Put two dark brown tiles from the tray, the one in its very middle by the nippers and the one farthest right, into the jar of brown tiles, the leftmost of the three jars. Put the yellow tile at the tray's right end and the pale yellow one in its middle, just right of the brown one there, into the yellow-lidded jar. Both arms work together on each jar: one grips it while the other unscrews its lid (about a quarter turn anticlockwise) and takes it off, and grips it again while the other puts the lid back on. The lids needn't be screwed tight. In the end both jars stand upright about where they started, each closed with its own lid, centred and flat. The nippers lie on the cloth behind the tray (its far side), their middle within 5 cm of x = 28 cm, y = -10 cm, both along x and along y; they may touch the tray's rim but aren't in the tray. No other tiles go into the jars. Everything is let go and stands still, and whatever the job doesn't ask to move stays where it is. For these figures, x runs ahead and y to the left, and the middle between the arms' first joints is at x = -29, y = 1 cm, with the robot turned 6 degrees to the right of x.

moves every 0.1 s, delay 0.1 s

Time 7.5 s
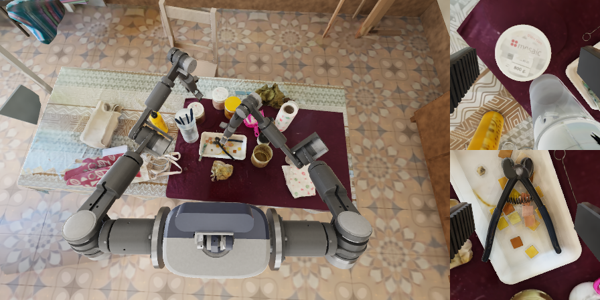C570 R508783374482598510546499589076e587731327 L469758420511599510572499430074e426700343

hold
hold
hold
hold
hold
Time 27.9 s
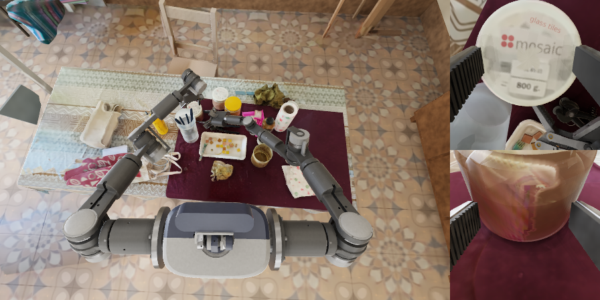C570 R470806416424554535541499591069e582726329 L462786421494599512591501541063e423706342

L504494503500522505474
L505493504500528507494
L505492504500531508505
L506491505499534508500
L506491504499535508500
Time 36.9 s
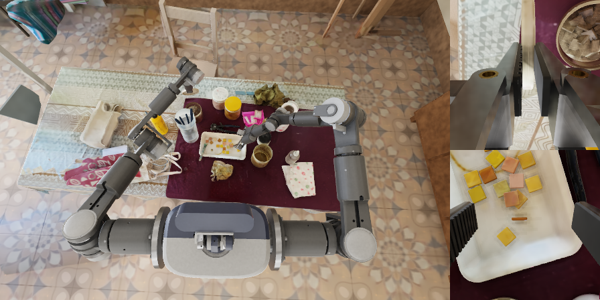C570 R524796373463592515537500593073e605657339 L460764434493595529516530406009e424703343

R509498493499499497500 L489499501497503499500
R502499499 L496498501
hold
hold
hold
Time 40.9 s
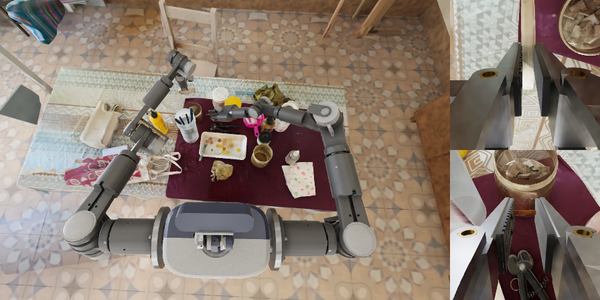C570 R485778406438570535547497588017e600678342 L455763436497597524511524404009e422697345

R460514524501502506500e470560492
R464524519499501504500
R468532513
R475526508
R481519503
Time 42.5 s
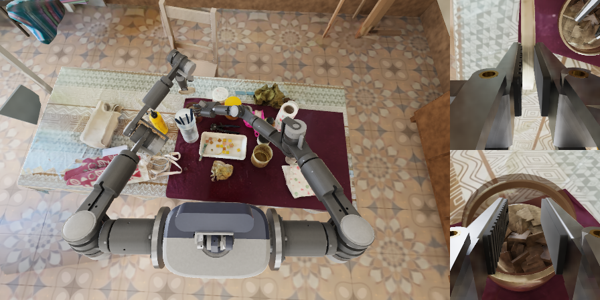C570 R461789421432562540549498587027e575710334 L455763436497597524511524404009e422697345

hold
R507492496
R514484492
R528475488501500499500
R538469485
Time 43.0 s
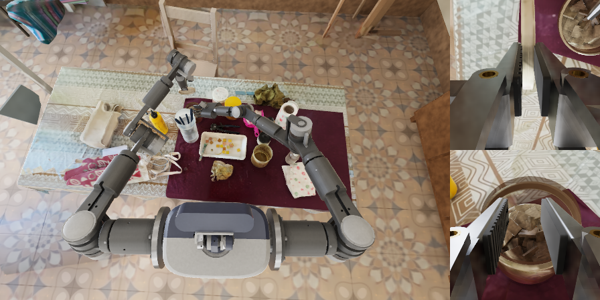C570 R463785417431561539551502586027e582705337 L455763436497597524511524404009e422697345

R546478476498501492500
R552489468494503487500e525427507
R550497465494502483500e513437501
R546503462493502483500
R537507463493512488500
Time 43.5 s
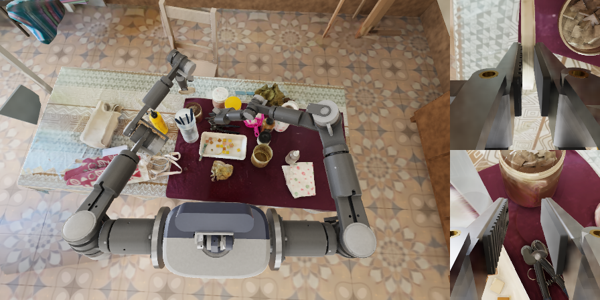C570 R487780399447577534556502583027e596674341 L455763436497597524511524404009e422697345

R528510464493522491500
R522514459493526491500
R517515459493530493500e462486489
R514517459494531494500e475510497
R506518456493530497500
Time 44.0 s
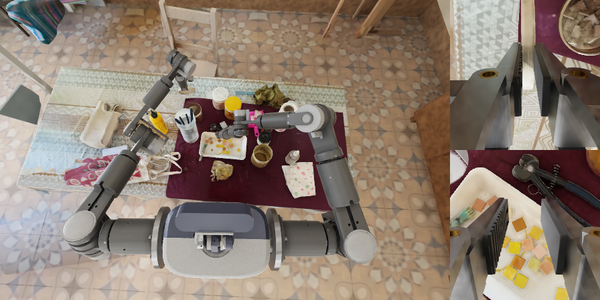C570 R503787380478589540590502544027e579655336 L455763436497597524511524404009e422697345

R506517461493526496500
R506514467494522496500e488528503
R504510477496516498500e502532508
R498509481496511500500
R501505492498506499500
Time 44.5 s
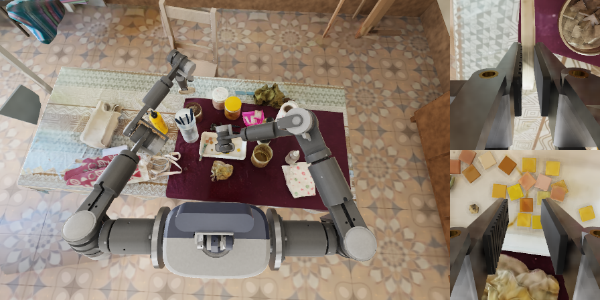C570 R507794364500593536600500502027e571664336 L455763436497597524511524404009e422697345

Re504507502
Re505506502
R498501498
hold
hold
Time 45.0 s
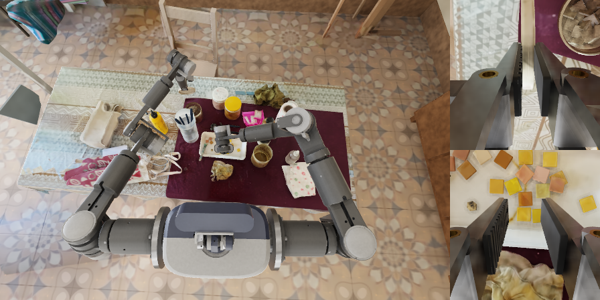C570 R506795362501594535600499499027e572669337 L455763436497597524511524404009e422697345

hold
R497508504500497503500
R494516508500496505500
R495523511499495507500e527536510
R493527512499494508500e534545511
R496525506498498506500
R499519503498499503500
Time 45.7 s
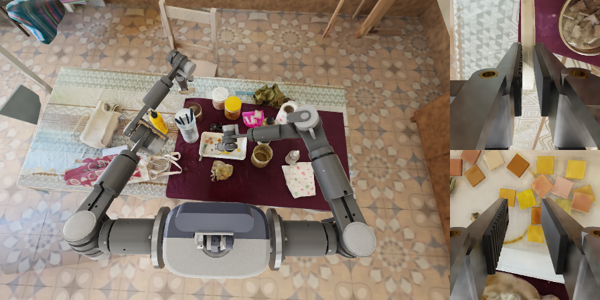C570 R503804368488593535599510508027e581680340 L455763436497597524511524404009e422697345

R500514502e511523501
R501512500e509525500
R499508497
R500503498
hold
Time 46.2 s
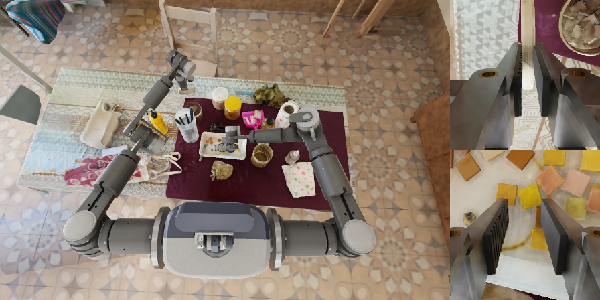C570 R502810368485593533599512509027e585689341 L455763436497597524511524404009e422697345

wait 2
R500502501
R500502501
Re504507500
R499500499e505510500
R498501498
R497501498
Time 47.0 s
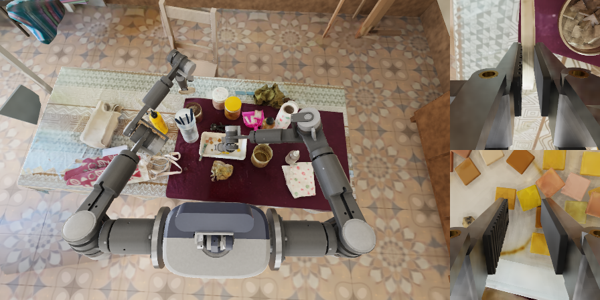C570 R502810369485593534599512509027e586692341 L455763436497597524511524404009e422697345

R498500499
R498500499e504511499
R498500499e505514499
R497502497
R498501498
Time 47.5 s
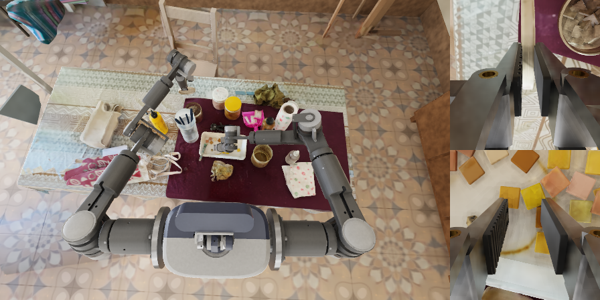C570 R501810369485593534599512509027e587695340 L455763436497597524511524404009e422697345

R498500499
R497500499e502510499
R498500499e504512498
R497501497
R498501499
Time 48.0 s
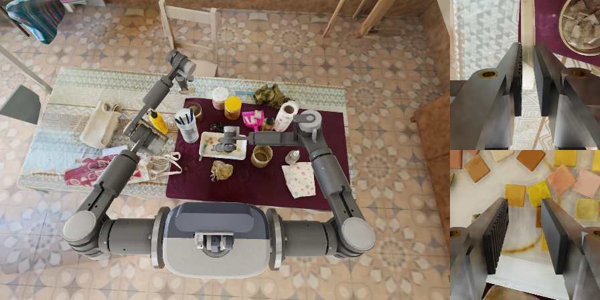C570 R500810368485593534599512509027e587699340 L455763436497597524511524404009e422697345

R499501499
hold
Re503506499
Re503506499
hold
hold
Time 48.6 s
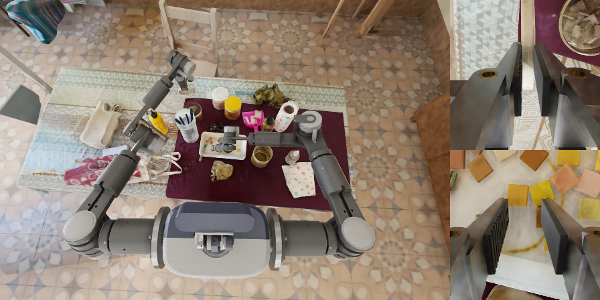C570 R499810368485593534599512509027e587700339 L455763436497597524511524404009e422697345

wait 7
R500496500
R500491500
R509495500501503493500
R518502501502506486500e476509494
R507505499501502491500e484516494
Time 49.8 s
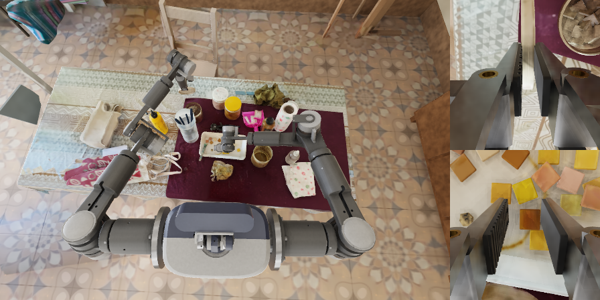C570 R503810368491594534600507506027e586699339 L455763436497597524511524404009e422697345

R497508496
R499506498
R501503500
Re504510498
Re504510498
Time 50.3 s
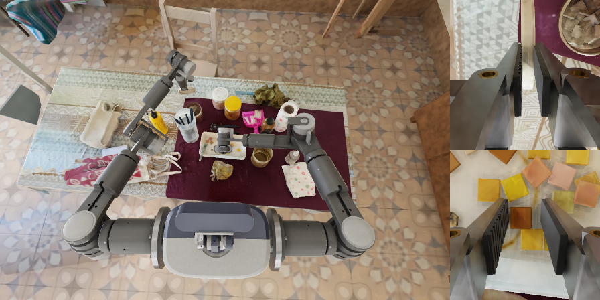C570 R504812368499594535600499505027e582703338 L455763436497597524511524404009e422697345

R498501498
hold
hold
hold
R500499500500500500486
R500499500500500500486
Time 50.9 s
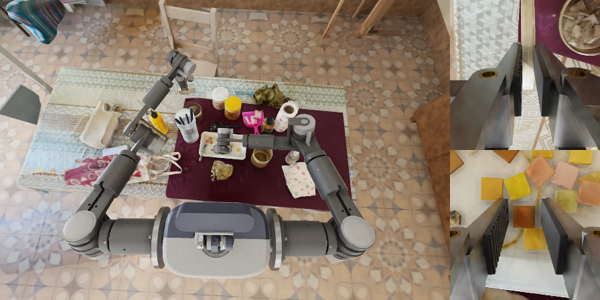C570 R504812367499594535600500505025e582705337 L455763436497597524511524404009e422697345

R501499500500500500491
hold
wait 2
R500500500500500500507
R500496500
R500492500
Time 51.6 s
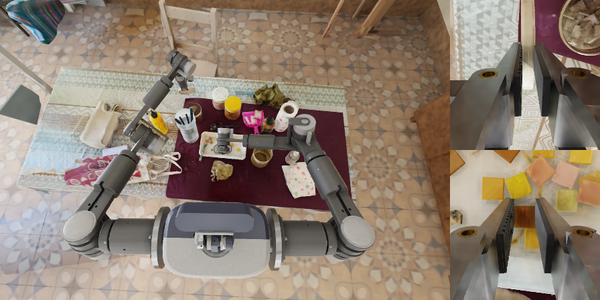C570 R504812367499594535600500505017e582705337 L455763436497597524511524404009e422697345

R500485501
R499478501e505498501
R497470508502494501500e512495503
R494466512503489503500
R493469525506479504500
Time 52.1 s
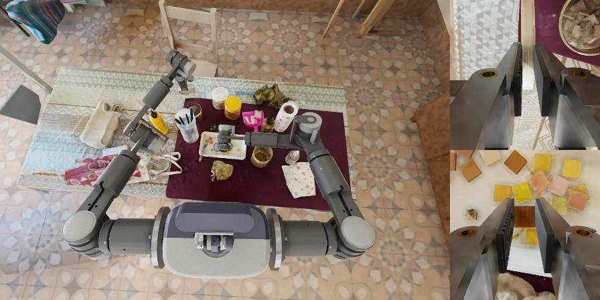C570 R503801368496593535599500512017e586703338 L455763436497597524511524404009e422697345

R490473535508469505500
R493474538508468505500e543495503
R493475539509468505500e541500500
R490478536508469505500
R489479536507469505500
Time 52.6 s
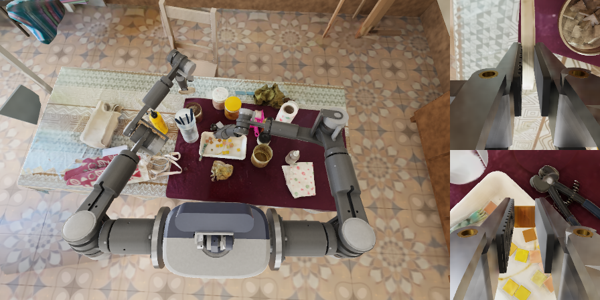C570 R495787384465586537573501568017e603698340 L455763436497597524511524404009e422697345

R478479542509481510500
R469479549510494515500e499528494
R462487543509496516500e488537492
R457492539508497517500
R460506531504499510500
